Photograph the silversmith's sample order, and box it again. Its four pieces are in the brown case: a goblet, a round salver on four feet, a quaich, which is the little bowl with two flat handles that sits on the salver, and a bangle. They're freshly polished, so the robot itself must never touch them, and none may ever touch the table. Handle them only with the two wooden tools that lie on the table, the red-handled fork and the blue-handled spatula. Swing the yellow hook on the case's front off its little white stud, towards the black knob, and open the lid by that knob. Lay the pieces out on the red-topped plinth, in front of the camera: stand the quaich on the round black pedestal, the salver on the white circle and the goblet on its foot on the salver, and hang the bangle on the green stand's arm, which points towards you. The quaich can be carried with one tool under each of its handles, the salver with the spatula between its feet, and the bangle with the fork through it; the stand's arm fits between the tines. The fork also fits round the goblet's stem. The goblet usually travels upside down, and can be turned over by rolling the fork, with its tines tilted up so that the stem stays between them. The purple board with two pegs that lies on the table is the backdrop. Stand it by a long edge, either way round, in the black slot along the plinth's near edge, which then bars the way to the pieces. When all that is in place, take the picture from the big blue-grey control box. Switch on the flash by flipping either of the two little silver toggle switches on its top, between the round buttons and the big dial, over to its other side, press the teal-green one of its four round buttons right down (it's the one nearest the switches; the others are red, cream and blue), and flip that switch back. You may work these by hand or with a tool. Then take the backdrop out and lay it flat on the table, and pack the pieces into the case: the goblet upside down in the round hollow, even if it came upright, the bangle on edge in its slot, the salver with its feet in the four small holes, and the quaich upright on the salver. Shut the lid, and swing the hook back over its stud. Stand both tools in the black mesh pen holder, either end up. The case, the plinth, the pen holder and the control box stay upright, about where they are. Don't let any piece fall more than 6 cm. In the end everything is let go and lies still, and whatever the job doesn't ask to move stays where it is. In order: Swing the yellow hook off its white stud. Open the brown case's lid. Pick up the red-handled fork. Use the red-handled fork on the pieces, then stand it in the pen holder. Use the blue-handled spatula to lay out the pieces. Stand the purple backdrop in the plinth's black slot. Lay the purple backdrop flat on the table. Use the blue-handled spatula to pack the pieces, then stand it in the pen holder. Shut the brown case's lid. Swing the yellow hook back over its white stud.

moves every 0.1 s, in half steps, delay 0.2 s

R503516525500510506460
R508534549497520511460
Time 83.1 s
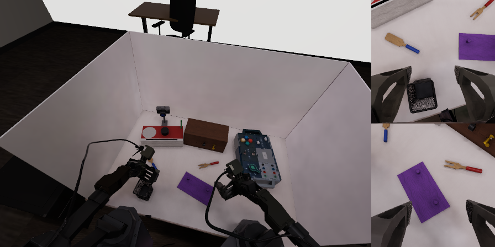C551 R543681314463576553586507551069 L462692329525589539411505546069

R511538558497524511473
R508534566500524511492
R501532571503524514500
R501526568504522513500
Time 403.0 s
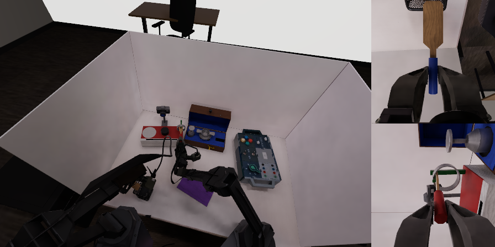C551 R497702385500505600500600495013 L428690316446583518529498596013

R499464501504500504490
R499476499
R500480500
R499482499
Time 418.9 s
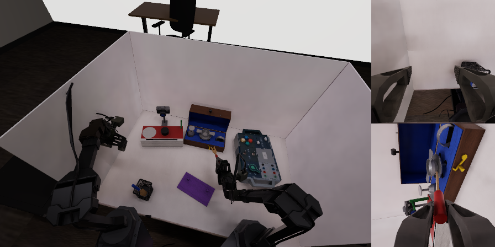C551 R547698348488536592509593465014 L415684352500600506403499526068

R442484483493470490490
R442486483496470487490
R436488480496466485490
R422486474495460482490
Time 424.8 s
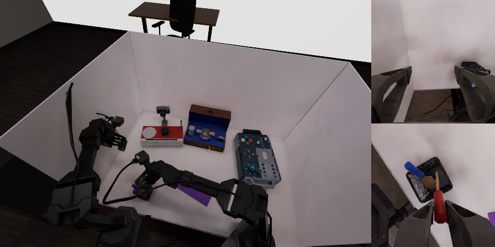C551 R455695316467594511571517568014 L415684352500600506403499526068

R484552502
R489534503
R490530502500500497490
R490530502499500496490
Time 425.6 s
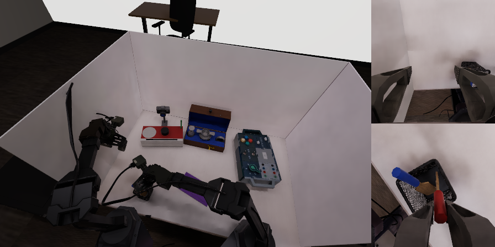C551 R452708317472596510572514568014 L415684352500600506403499526068

R492518500499500499490
R493518499
R496520499
R496518499500500497490
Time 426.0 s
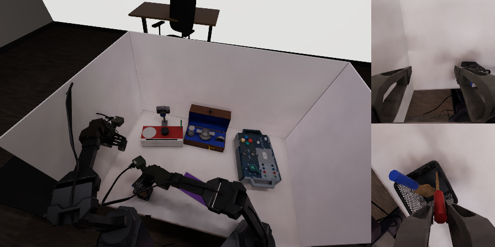C551 R451711318473596509572514568014 L415684352500600506403499526068

R496510499
R496506499
R499502496
R500504497
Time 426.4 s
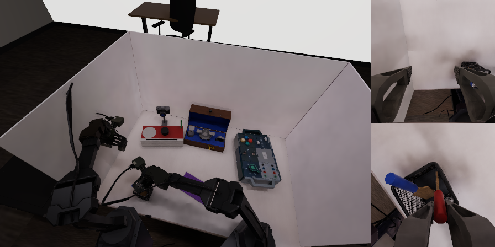C551 R450713318474596509572513568014 L415684352500600506403499526068

R500504497
R500504497
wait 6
R501502499500498500519
R501500499500500500519
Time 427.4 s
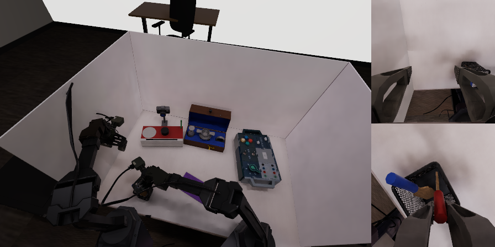C551 R450713318474596509572513568014 L415684352500600506403499526068

R501500499500500500514
hold
hold
hold
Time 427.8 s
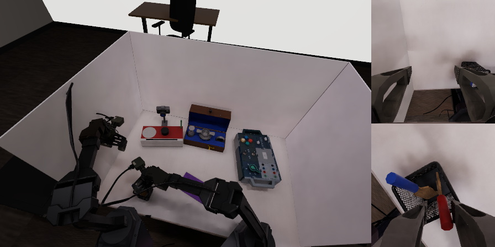C551 R450713318474596509572513568030 L415684352500600506403499526068

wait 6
R513474496497500497500
R524446490
R525424497
R521416507503500503500
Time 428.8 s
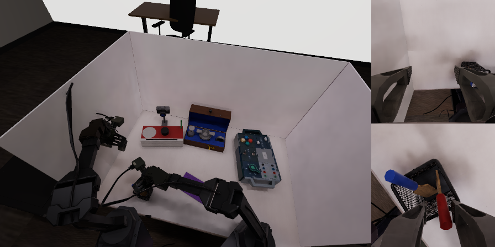C551 R452712316476597508572513568030 L415684352500600506403499526068

R527420521500502514500
R537424536498504525500
R549446553496510533508
R552464559496514535508
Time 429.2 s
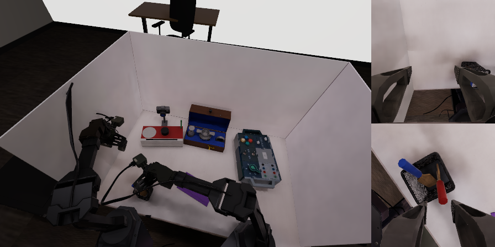C551 R455700316471595507571516569030 L415684352500600506403499526068

R552478556498516534505
R550480554499516535500
R552482553505520532500
R553484554508524532500
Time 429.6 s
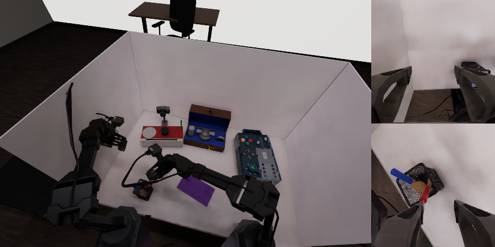C551 R464695325453588508570532564038 L415684352500600506403499526068

R552484553512524528500
R553486551515526525500
R552488550517528520500
R553488551519530518500
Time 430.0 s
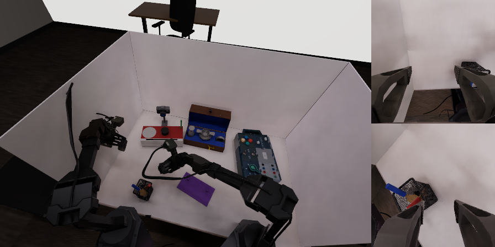C551 R474691335438576521571542557038 L415684352500600506403499526069

R553490549520528511500
R555488553520530508500
R555492550521530504500
R555494550521532501500
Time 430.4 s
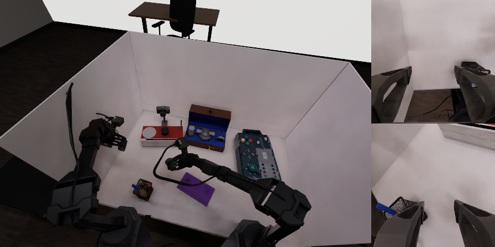C551 R482689343437566541576542550038 L415684352500600506403499526069

R555492550521532498500
R557494550520532494500
R555496553518532490500
R553500557514536488500
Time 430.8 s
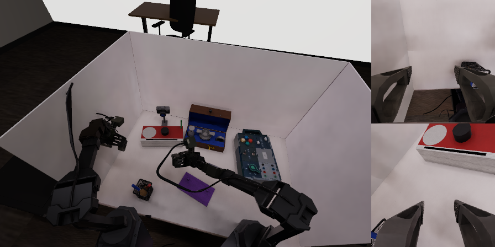C551 R491686351445558560584535542038 L415684352500600506403499526069

R552500553510538490500
R549498550510536487500
R546500547507532484500
R543500545505532483500
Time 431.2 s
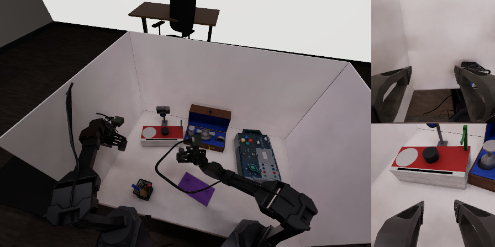C551 R501685360465555575593525526038 L415684352500600506403499526069

R542500546503532483500
R542498546503532483500
R539498543498532484500
R542500543496532485500
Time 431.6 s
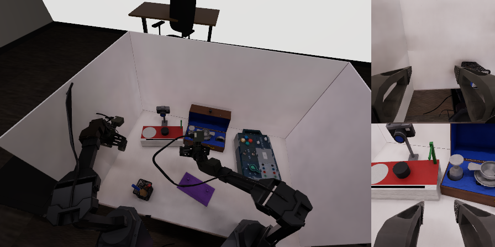C551 R510683368486555582599513508038 L415684352500600506403499526069

R527502532496522490500
R526502531496520493500
R526502531494520492500
R525502532494518492500
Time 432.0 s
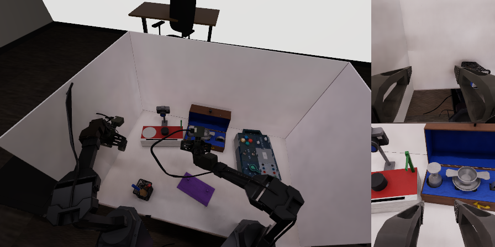C551 R515682372503557582600506492038 L415684352500600506403499526069

R520502528496516493500
R516502524496512496500
R513500524496510499500
R509498522496510499500
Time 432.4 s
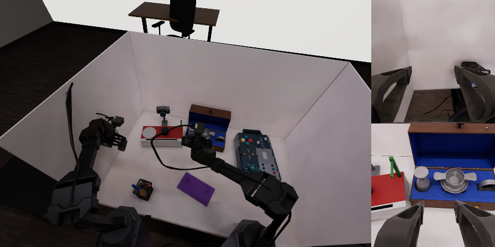C551 R519681376513559579598502482038 L415684352500600506403499526069

R510498524496512499500
R509500522496510499500
R510500521496508499500
R506500517
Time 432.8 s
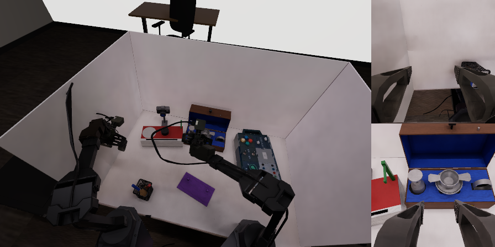C551 R521680378518561577597501477038 L415684352500600506403499526069

R503504514
R497504511
R500504511
R500502511
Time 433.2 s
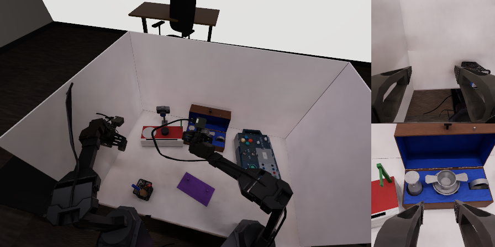C551 R522680379520563575597500474038 L415684352500600506403499526069

R500502511
R500504508
R499500507
hold
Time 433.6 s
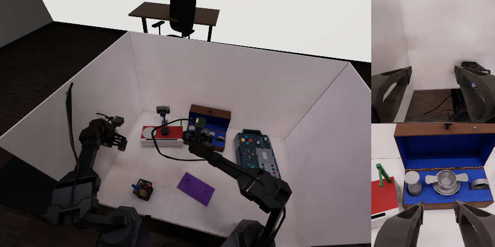C551 R522680380520563575596500474038 L415684352500600506403499526069

hold
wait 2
R515504528503500500500
R526504556
R538506573504500501500
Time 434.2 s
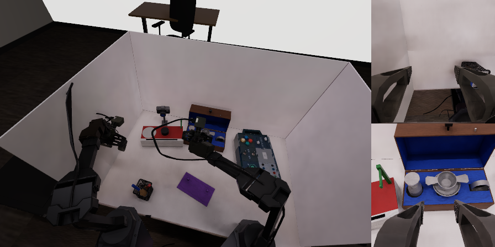C551 R521680381520562576597500474038 L415684352500600506403499526069

R528502552
R525504549503500500500
R522502558504498499500
R524502565
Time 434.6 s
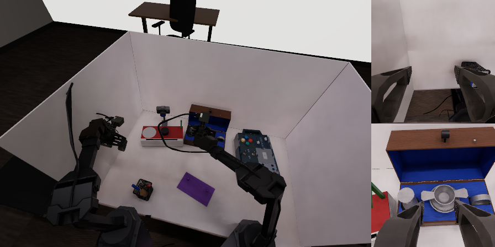C551 R528682392520561577597501474038 L415684352500600506403499526069

R536502572506500500500
R535502573507500501500
R529502567507498501500
R531500569508498500500
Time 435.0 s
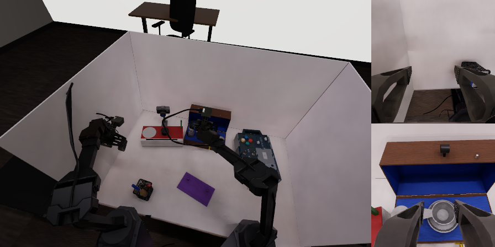C551 R532683403520559578597500475038 L415684352500600506403499526069

R529500567507498498500
R526498562507498498500
R516494544507498501500
R512496537507498501500
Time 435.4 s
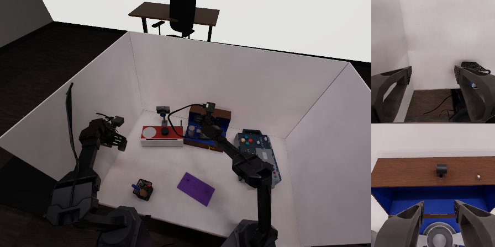C551 R538684415520555581597500476038 L415684352500600506403499526069

R508494532
R508496530
R509496525503500500500
R506496520
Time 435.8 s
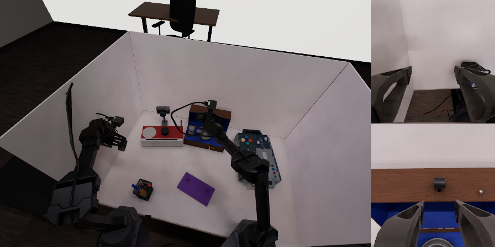C551 R541686422520553583597500477038 L415684352500600506403499526069

R503492517504500501500
R502492516
R502492516
R502490516504500501500
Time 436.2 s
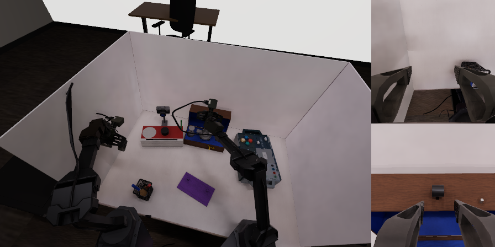C551 R543686425520552583597499477038 L415684352500600506403499526069

R502490510
R500488506
R496488501
R494488500
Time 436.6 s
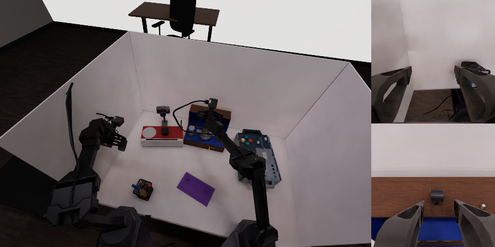C551 R544687428520551583597499477038 L415684352500600506403499526069

R494486500
R494486500
R497490500
R497490500
R497492500
R499492499
R499492499
R499492499
R500492500
R500494500
R500494500
R500494500
R500492500
R500496500
hold
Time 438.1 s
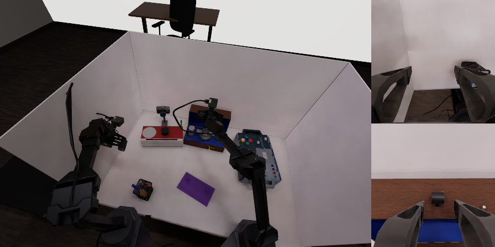C551 R544686428520551584597500477038 L415684352500600506403499526069

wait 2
R502510507
R504516513
R503524514
R506540514
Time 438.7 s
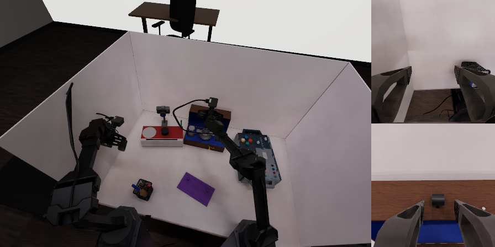C551 R543684429519550585597501477038 L415684352500600506403499526069

R506542511
R504536513
R507534515
R505536518
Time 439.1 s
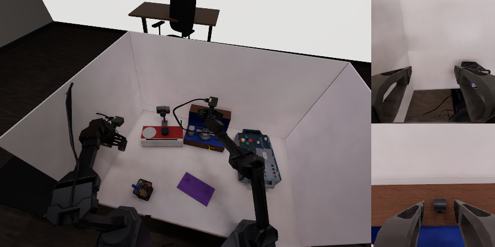C551 R543685430519549585597501477038 L415684352500600506403499526069

R506536517
R504536510
R504534504
R504532501
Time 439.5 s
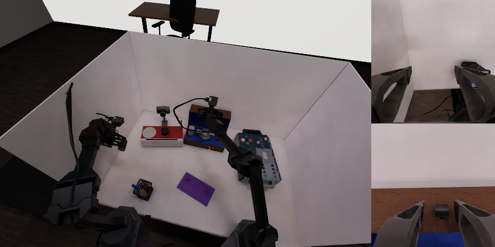C551 R544686433519549585597502477038 L415684352500600506403499526069

R504530501
R504532501
R503522500
R501514501
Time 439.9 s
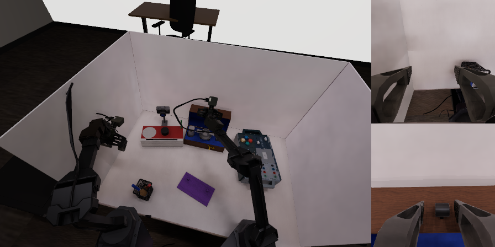C551 R544689433519550584597501477038 L415684352500600506403499526069

R503504500
hold
hold
hold
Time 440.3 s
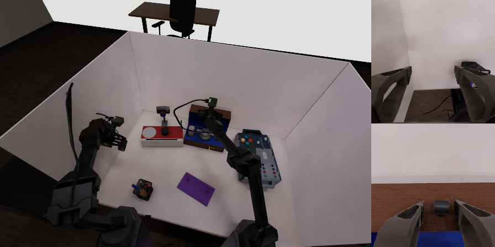C551 R544690433520551584597500477038 L415684352500600506403499526069

R500502500501500501462
R500502500501500501462
R499502499500500500477
R497504497500500500484
R497502497500500500484
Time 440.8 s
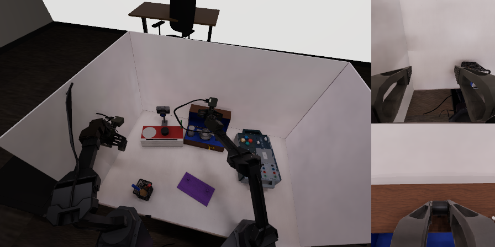C551 R545690433520550584597500477018 L415684352500600506403499526069

R499502499500500500484
R490496470
R479488444
R479488444
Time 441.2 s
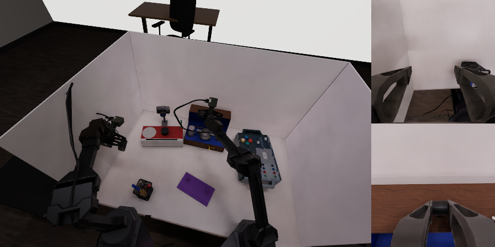C551 R544690433520550585597500477018 L415684352500600506403499526069

R481494437
R480500425
R479506418
R479514415
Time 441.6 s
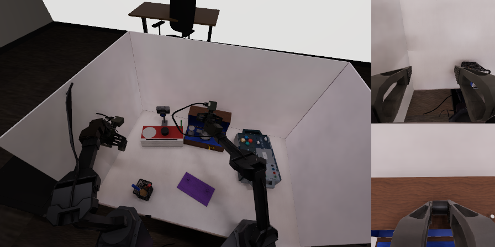C551 R542689423520550584597500477018 L415684352500600506403499526069

R479524418
R482528421
R485534427501502499490
R486540431
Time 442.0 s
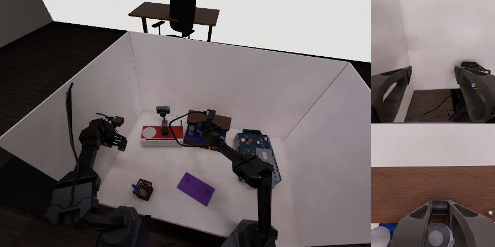C551 R538693407520550584597500477018 L415684352500600506403499526069

R489550439
R492558445500502497490
R497550460
R497554463
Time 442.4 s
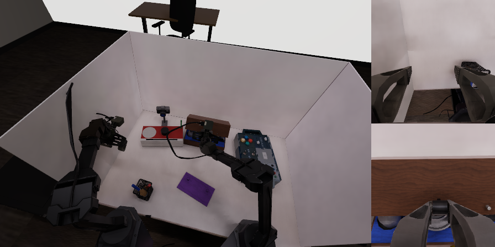C551 R536700397520550584597500477018 L415684352500600506403499526069

R499560463
R500550469
R504548476
R504544479
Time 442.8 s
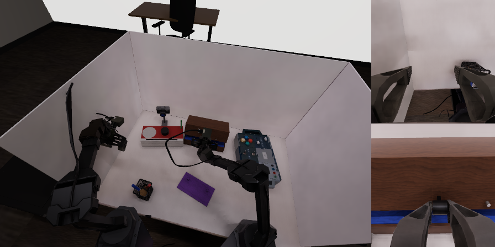C551 R534709391520550584597500477018 L415684352500600506403499526069

R503544480
R504540482
R505536486
R507532487
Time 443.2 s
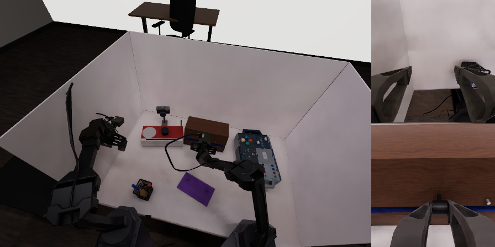C551 R534715389520550584597500477018 L415684352500600506403499526069

R507530487
R507528487
R503524491499500499490
R499522496
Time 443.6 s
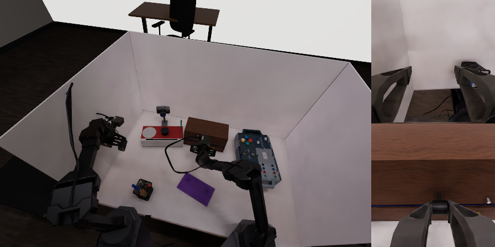C551 R534718388520550585597500477018 L415684352500600506403499526069

R496520499499500501490
R496514499
R497510500
R497506500
